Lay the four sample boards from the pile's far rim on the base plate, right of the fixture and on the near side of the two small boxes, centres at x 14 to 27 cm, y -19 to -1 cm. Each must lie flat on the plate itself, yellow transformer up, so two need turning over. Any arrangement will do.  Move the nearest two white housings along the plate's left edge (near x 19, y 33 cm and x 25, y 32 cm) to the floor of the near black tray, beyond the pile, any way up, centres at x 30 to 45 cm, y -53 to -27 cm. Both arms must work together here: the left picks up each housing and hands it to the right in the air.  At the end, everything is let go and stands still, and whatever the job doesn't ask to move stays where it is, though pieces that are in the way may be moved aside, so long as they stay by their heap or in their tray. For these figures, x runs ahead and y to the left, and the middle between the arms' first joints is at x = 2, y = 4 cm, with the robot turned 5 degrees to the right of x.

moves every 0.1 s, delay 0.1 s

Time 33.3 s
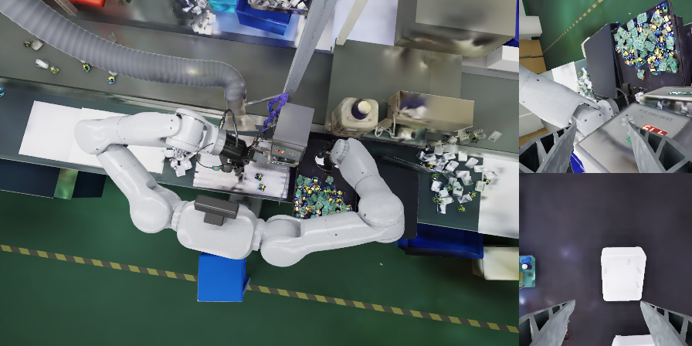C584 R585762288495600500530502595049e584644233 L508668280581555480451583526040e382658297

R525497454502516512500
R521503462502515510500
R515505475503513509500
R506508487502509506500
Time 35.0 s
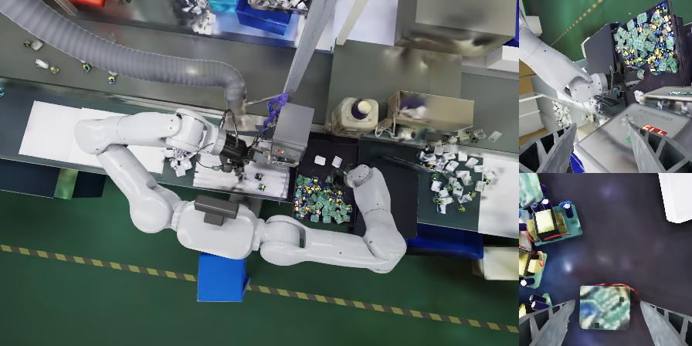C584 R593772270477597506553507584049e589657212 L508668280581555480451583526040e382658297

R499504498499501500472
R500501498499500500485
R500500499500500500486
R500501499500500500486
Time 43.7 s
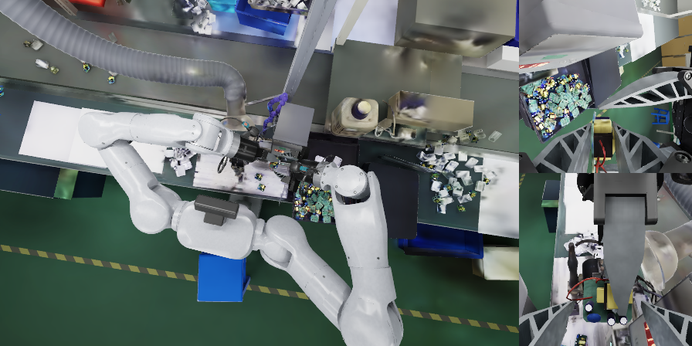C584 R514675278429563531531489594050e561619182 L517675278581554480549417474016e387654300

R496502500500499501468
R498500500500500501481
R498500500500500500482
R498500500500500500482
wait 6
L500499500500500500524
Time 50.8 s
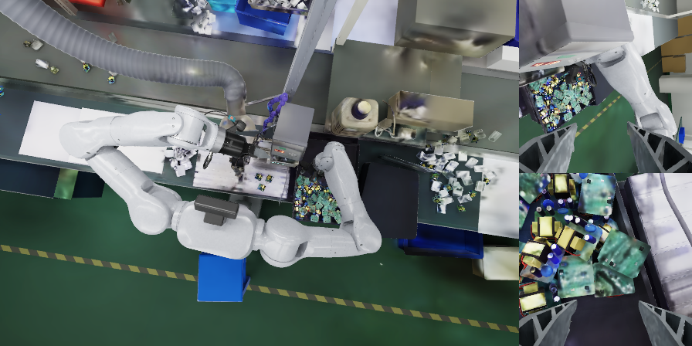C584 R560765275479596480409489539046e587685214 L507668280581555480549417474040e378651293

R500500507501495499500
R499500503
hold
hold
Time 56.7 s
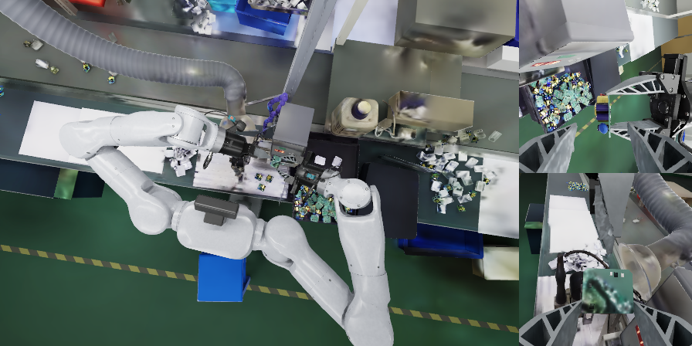C584 R517674277424549542540483590037e569638173 L507668280581555480549417474040e378651293

hold
hold
L505504499
L510507497
L516512494
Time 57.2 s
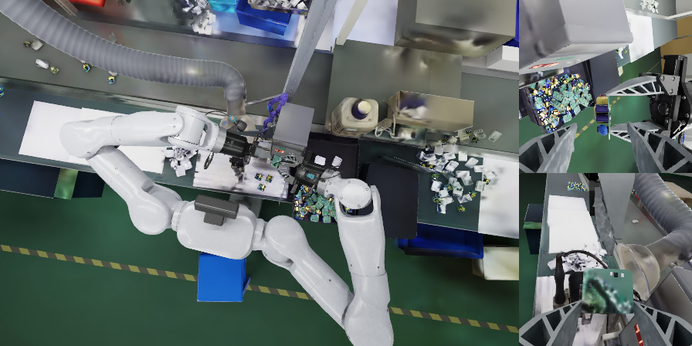C584 R517674278424549543540483590037e569639173 L509669280582554480549417474040e380651294

L520515493
L517514494
L513511495
L507505498499500500466
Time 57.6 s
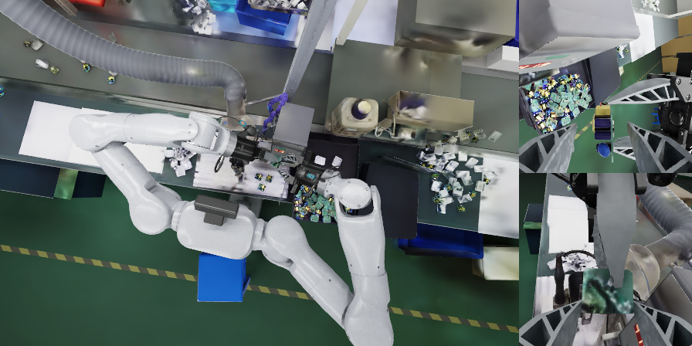C584 R517674278424549543540483590037e569639173 L516674278581554480549417474040e385650297

L503502499499500500466e501493499
L501501501500499500481e499492498
L500500501501500500491
L500500500500500500491
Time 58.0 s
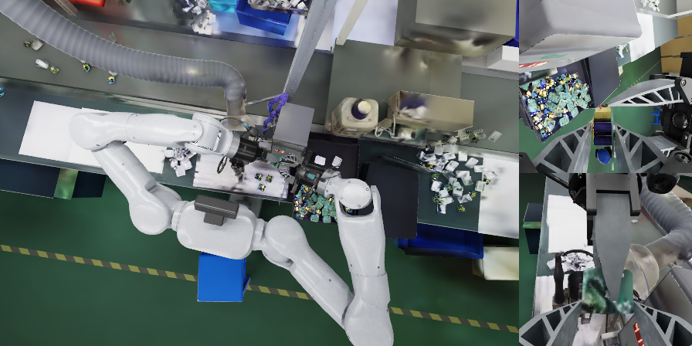C584 R517674278424549543540483590037e569639173 L517674277582554480549417474016e386649298

L500501501500500500491
L500501501
R499500499500500500514
R499500499500500500514
R502497499499499499510
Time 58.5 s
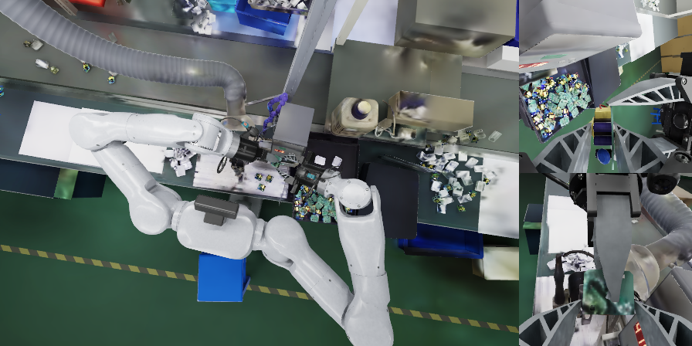C584 R517674278424549543540483590044e569639173 L517674278582554480549417474016e386649298

R504495499497498497500
R507490498495496494500 L500499500493495502490
R509486496493494492500 L500499500487491503490e499494497
R508488498494495493500 L500499500475483506490e498494497
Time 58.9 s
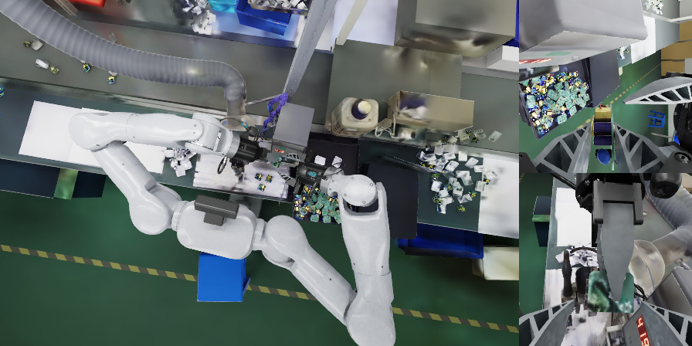C584 R519670276426558534534487593049e571638176 L517674278582554480552416487016e386649298

R505492500496497495500 L500500500463475509490
R503497500498499498500 L499501499458472511490
L499500498457471511490
L500499498457471510490
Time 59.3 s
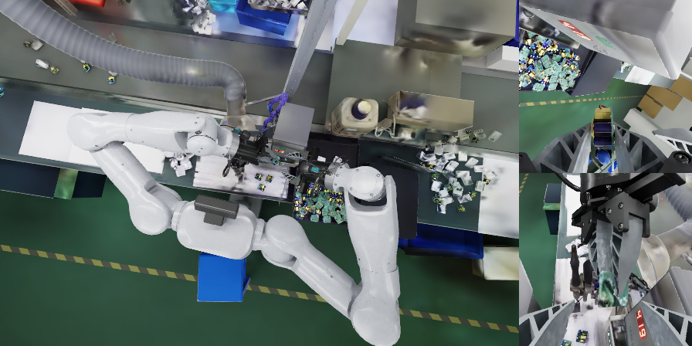C584 R520668276428562531531489595049e573637179 L517674278581555480554440558016e386649298

L500500498457471510490
L500500498456472510490
L500500497456472510490
L500501498456471511490e500492498
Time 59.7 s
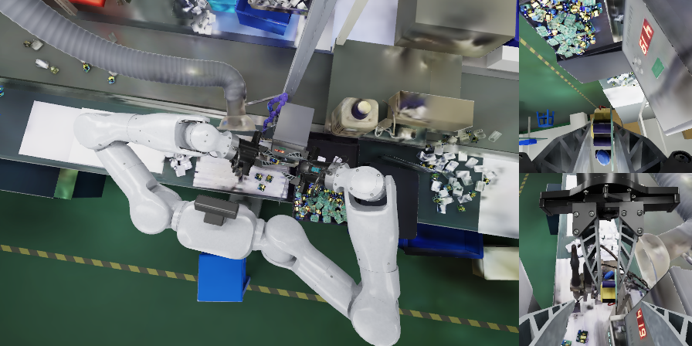C584 R520668276428562531531489595049e573637179 L517674278582554480528492596016e386652299

L499501498453469512490e499483496
L499502499449466514490
L498503500445463516490
Re497495500 L497504500444463516490
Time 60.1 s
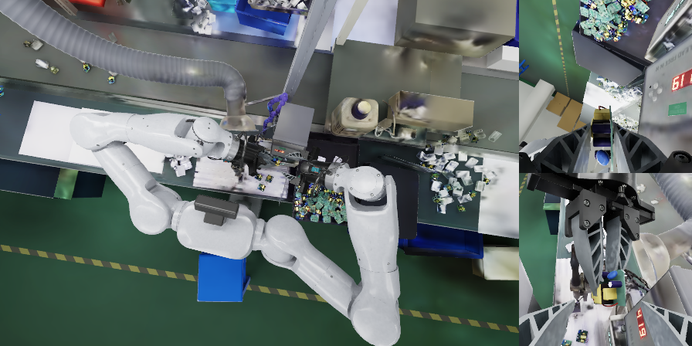C584 R521668276428562531531489595049e572637179 L517673278583552480486555582016e386649298

Re497495500 L497505500444463516490
L497505501458472513490
L498504500473482509490
L500501500490494503490
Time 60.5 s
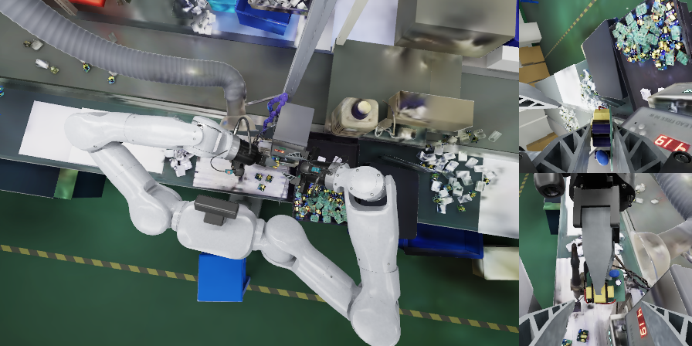C584 R521668275428562530531489595049e572636179 L517674278582554480451583527016e386646297

hold
hold
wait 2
R496504502501498499500
R492508503502496499500
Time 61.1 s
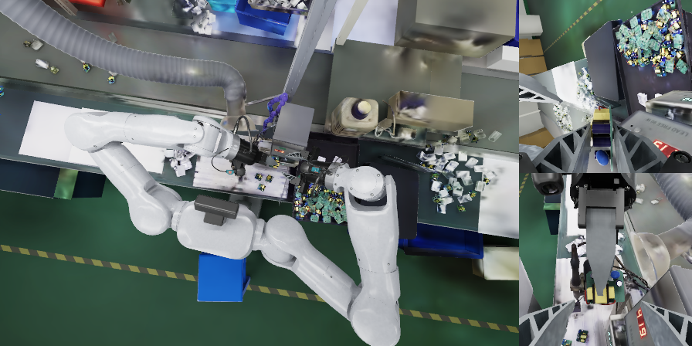C584 R521669276428562531531489595049e572636180 L517674278582554480451583525016e386646297

R485513503502495499500
R482516504502495499500
R483514503501496500500
R486511502
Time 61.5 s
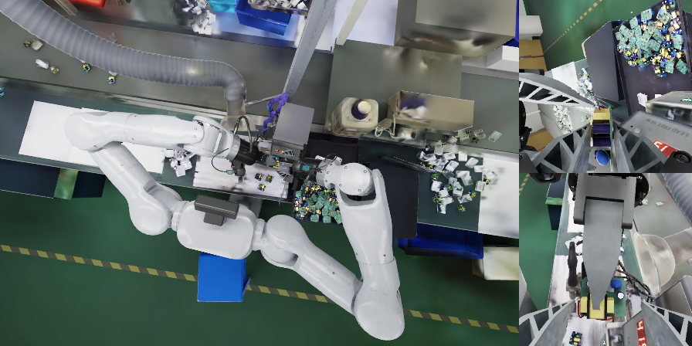C584 R515674278427562529525485596049e575638183 L517674278582554480451583526016e386646297

R493506501500499500468
R497503499500499500468
R499501500500500500482
R499501500500500500482
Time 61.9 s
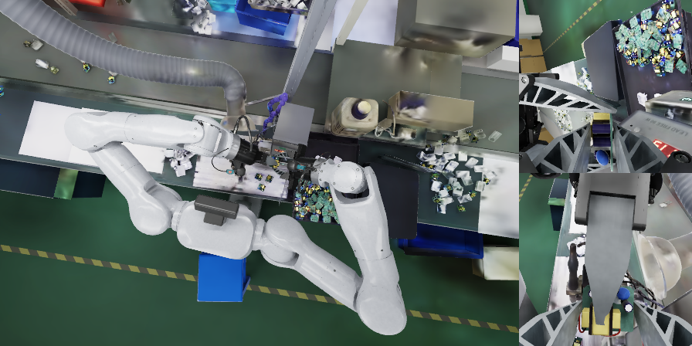C584 R513675278427562528524485596037e577638185 L517675278582554480451583525016e386646297

R500500500500500500482
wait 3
L500499499500500500525
L500499499500500500525
L496497501501500500516
L492494503
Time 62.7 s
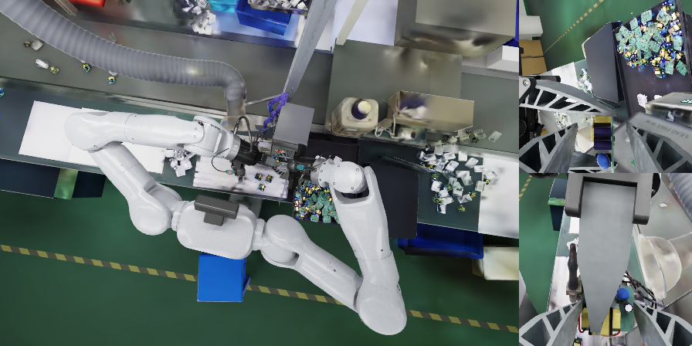C584 R513675278427562528524485596037e576638185 L516674277581554479451583526039e385646296

R506502498 L483488506
R512503496499501500490 L477484508
R527505492499503500490 L482486508
R540508488499504499490 L488490506
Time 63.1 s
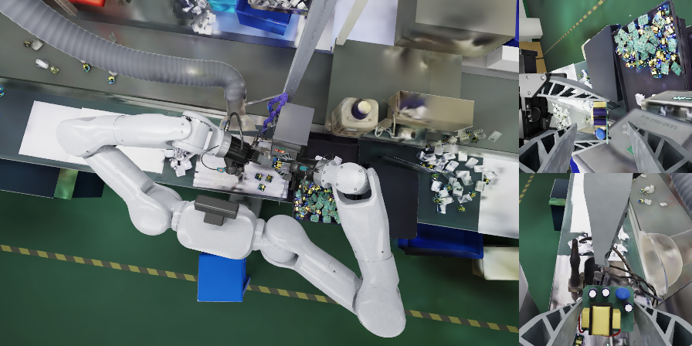C584 R518677276427562528524486596037e574637182 L509670279581554479451583526039e380646293

R551519484497506498490 L493495503
R555528482496506498490 L497498503
R545542483495506496490 L499499502
R535553484495506494490e489483501
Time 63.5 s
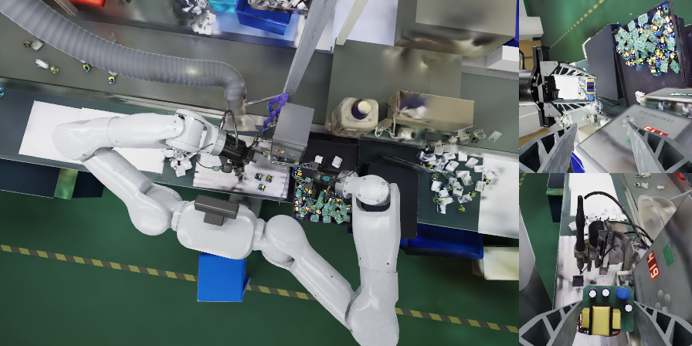C584 R538689269432567530530489595037e569634177 L508668280581554479451583526039e378647291

R519561485493504494490e495482509
R510567485491504493490
R502568487492502493490
R499567488493502493490
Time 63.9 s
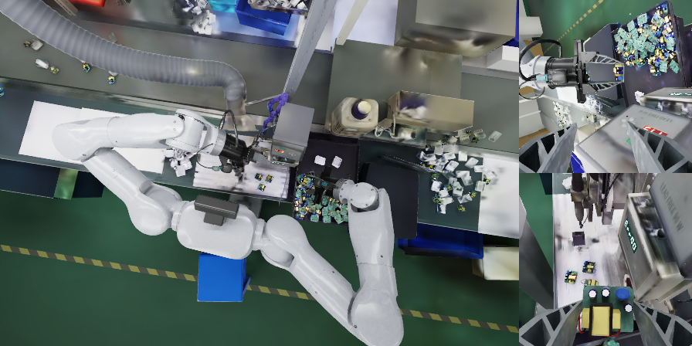C584 R545715265442577528534492594037e570631181 L507668280581554480451583526039e378647291

R497567488493502494490e519503527
R497567487492502494490e522508531
R496568485491502494490
R494568487492502495490
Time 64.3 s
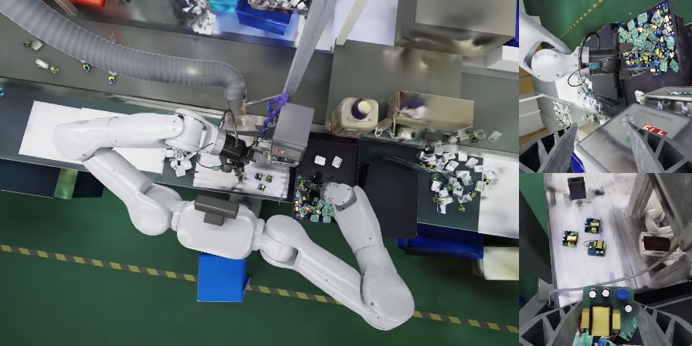C584 R546743261454586522537496593037e577636190 L507668280581554480451583526039e378647291

R483557491494503497490
R472546495496504499490e518534520
R456531498497504499490e515533517
R445523498497504499490
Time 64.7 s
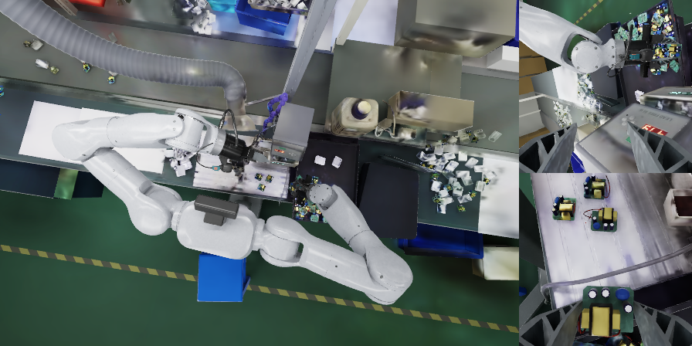C584 R538763260461590520544499590037e585651198 L507668280581554480451583526039e378647291

R447522494496501495490
R456527489494500490490
R466525493496499495490
R474522498499499501490
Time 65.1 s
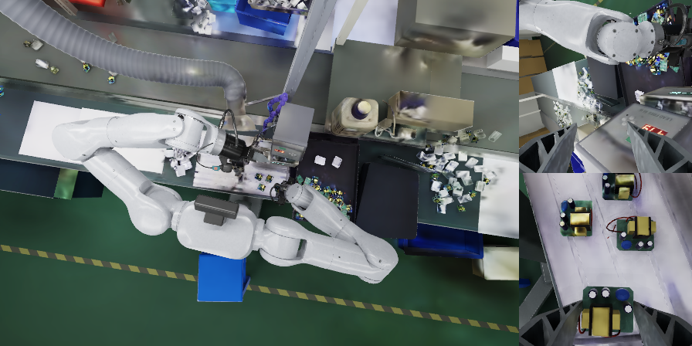C584 R524772258473595515545499589037e588667202 L507668280581554480451583526039e378647291

R490519498
R495514498
R499508499
R499503499
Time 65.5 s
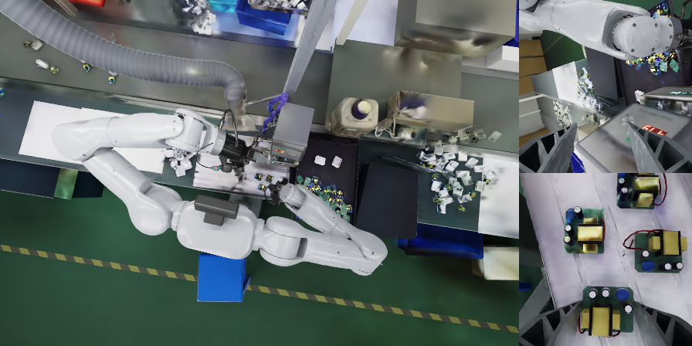C584 R520779258472595515545499589037e588678203 L507668280581554480451583526039e378647291

hold
R500501498
R500501498
hold
hold
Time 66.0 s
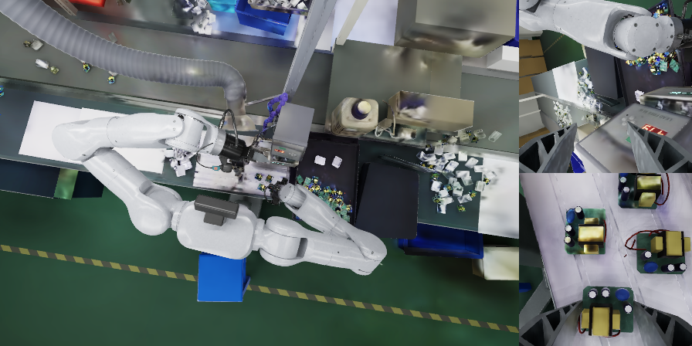C584 R519779257472595515545500589037e588678203 L507668280581554480451583526039e378647291

hold
R500500500499500500514
R501500500500500500510
R502493501501500502506
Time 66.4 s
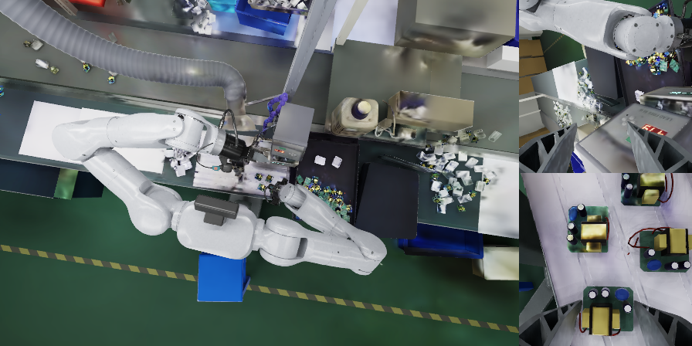C584 R519779257472595514545500589046e588676203 L507668280581554480451583526039e378647291

R504487499501500503500
R509476499503500506500
R512467498505500508500
R516474497504500505500
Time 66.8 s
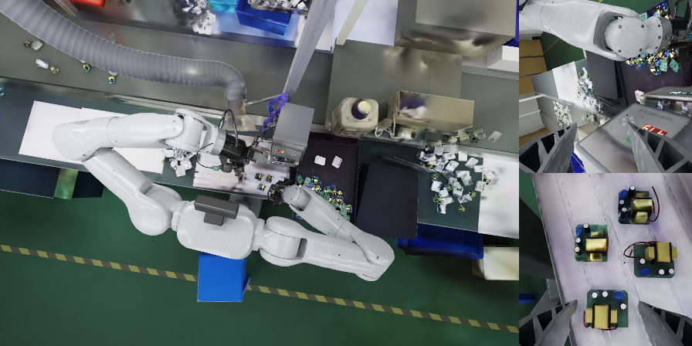C584 R520772257463591518545501589046e588668202 L507668280581554480451583526039e378647291

R513483498502500502500
R507492499
R503498499
hold
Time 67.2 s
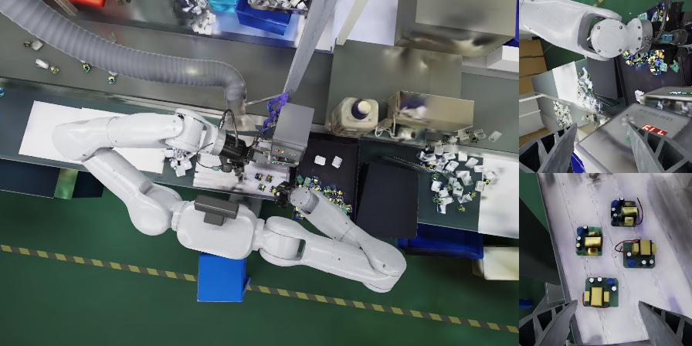C584 R524766257460589521545500589046e587655200 L507668280581554480451583526039e378647291

hold
hold
hold
hold
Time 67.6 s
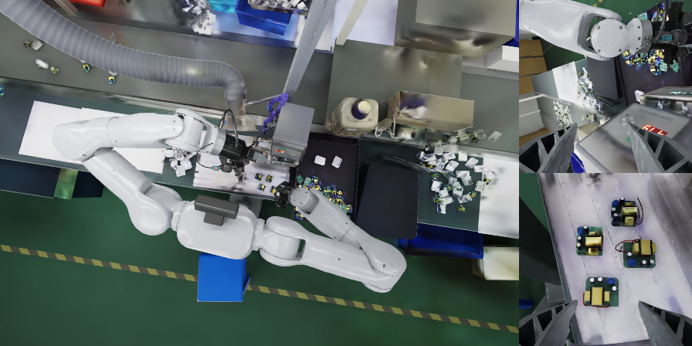C584 R524766256460589520545500589046e587655200 L507668280581554480451583526039e378647291

hold
hold
hold
hold
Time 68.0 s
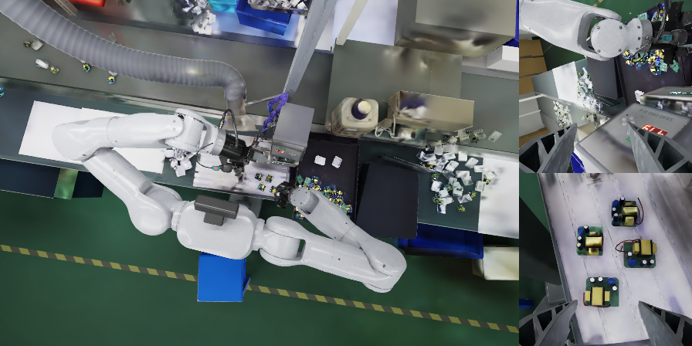C584 R524766256460589520545500589046e587655200 L507668280581554480451583526039e378647291

hold
hold
hold
hold
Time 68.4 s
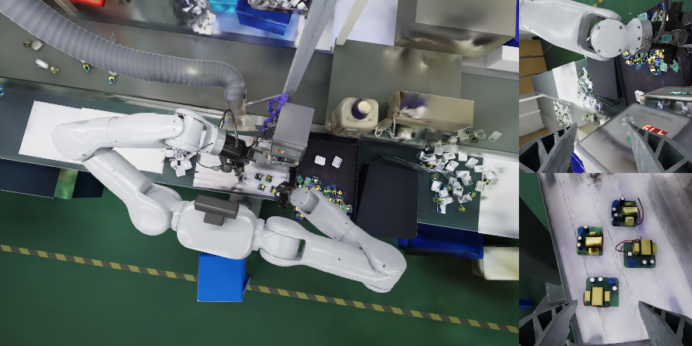C584 R524766256460589520545500589046e587655200 L507668280581554480451583526039e378647291

done
